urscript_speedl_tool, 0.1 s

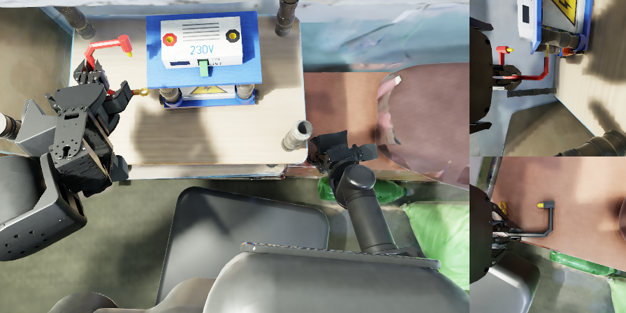R 294 1033 140, -4 100 5, 20 5 -98, 11. L -257 514 242, -18 43 88, -98 -4 -18, 11. Camera 730, 0 99 16, 100 0 0

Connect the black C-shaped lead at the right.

speedl(in_tool([0.000, -0.004, 0.002, -0.03, 0.02, 0.01]), a=5) # right
rq_move(177) # right
speedl(in_tool([-0.029, 0.024, 0.070, 0.03, -0.66, 0.19]), a=5) # left
rq_move(255) # left
